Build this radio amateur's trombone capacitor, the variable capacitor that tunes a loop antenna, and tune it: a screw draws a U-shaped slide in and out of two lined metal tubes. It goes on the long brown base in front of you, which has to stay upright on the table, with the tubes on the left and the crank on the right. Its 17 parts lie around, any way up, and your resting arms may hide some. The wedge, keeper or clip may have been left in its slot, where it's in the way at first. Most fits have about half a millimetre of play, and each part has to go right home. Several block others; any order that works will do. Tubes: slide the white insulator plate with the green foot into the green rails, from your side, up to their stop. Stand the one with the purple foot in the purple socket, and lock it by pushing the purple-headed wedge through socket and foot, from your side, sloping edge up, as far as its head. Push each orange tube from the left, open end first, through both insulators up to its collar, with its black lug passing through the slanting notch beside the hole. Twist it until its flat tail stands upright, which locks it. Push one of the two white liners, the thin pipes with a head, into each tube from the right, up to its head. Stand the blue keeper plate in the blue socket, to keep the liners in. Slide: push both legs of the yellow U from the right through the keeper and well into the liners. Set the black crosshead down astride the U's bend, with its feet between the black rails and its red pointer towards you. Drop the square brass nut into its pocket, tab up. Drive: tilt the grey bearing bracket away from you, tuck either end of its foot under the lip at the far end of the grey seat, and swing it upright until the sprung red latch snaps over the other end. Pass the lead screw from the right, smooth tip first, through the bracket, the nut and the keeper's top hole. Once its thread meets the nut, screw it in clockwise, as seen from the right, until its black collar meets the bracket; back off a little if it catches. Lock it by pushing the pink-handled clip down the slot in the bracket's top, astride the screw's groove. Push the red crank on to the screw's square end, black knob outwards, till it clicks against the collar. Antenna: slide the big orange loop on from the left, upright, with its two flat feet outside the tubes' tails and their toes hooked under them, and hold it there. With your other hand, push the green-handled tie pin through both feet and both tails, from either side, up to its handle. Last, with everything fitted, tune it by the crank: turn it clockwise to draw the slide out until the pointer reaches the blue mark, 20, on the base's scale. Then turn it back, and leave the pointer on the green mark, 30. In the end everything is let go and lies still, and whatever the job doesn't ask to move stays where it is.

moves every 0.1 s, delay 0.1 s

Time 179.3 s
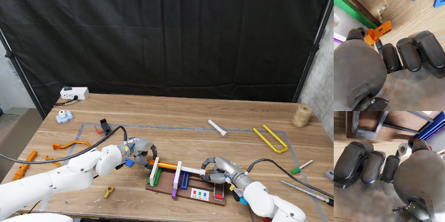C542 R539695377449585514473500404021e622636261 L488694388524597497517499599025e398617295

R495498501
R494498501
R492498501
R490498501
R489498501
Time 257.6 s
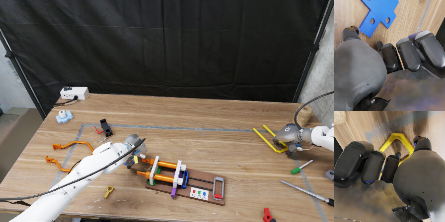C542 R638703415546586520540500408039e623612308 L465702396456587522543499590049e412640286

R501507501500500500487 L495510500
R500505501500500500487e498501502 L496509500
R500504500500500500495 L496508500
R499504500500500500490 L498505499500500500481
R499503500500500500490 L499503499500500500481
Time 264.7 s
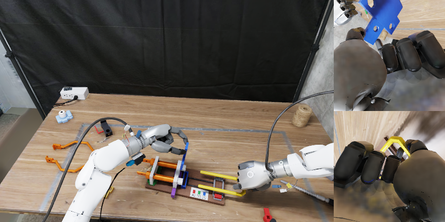C542 R576693361514587548597498475009e639597281 L519659376582554480521505598028e436656270

R498498503 L509540494496500494490
R498498503 L504534497498500497490
R498498503e499507497 L502532499
R498498502e499507497 L501519500
L502507500
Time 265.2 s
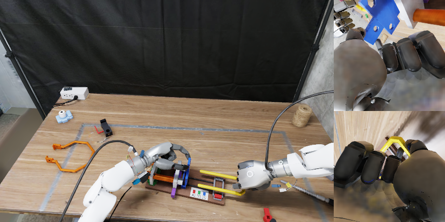C542 R575693361513586549597499475009e639597280 L521676374585549479520508598028e439657267

L502498501
L502498500
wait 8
L497500501
L495501502499500501490
L493502502
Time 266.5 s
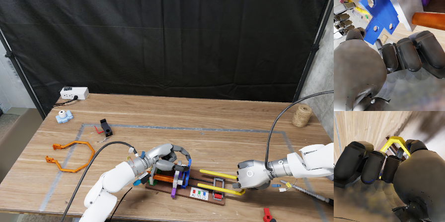C542 R575693362513586549597499475009e639598280 L521676374585549478521507598028e439657268

L492501502
L494500502
L496501501
L498501500
hold
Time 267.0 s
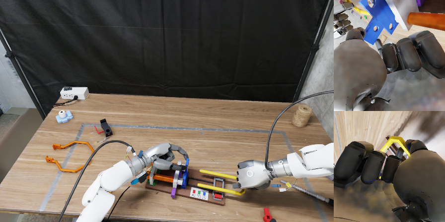C542 R575693362513586549597499475009e639598280 L519676375584549478521508598028e439657268

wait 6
L500502500
L500503500
L500504500
L501504501
L501504501
L501505500
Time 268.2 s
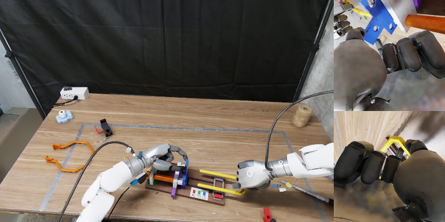C542 R575693362513586549597499475009e639598280 L519677375584549478521508598028e438657268

L501503500
L501502500
hold
hold
hold
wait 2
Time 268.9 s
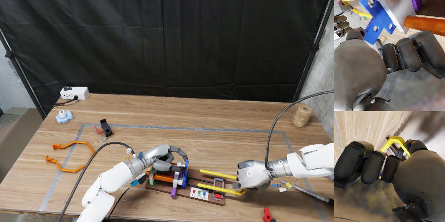C542 R575693362513586549597499475009e639599280 L519678375584549478520508598028e438657269

hold
R494501502 L500504500
R488501503 L500507500
R485501504 L500508500
R486500504 L500507500501500499490
R489500502 L500505499
R491500502e497512500 L500504500
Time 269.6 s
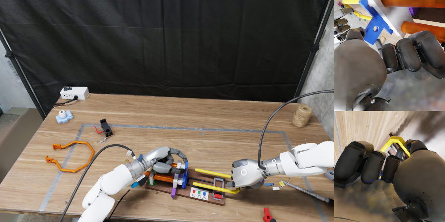C542 R570694364513586549597499475009e638603282 L519681375585549479521507598028e439657269

R492501501e496514499 L501502500
R492500502 L501502500
R493500503 L500502500
R496500502 L500503500
R498500501 L501504500
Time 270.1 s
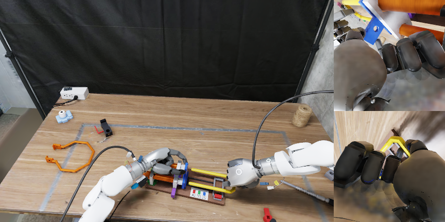C542 R567694364513586549597499475009e636607283 L519682375585549479521507598028e439657269

L501503500
Re499505497 L500502500
Re499505497 L500502500
L500502500
L500502500
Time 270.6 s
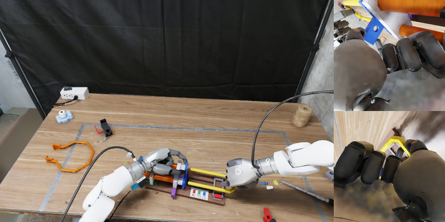C542 R566694364513586549597499475009e636608283 L519683375585548479521506598028e439657270

L500502500
L500502500
L500502500
R497500500 L500502500
R494500500 L500502500
R492500499 L500502500
R491499499499500501494 L500502500
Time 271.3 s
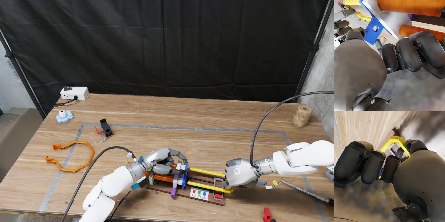C542 R565694364514586549597499475009e635609283 L519683375585548479521506598028e439657270

R492499500e495512500 L500502500
R492499501e495513500 L500502500
R493499502 L500502500
R492499502 L500502500
R490499502 L500502500
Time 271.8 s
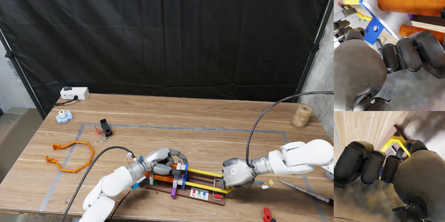C542 R563695365514587548597498475009e634613283 L519683375585548479521506598028e439657270

R488497502 L500502500
R500500500500500500494 L500502500
R500500500 L500502499
L500502499
L500502499
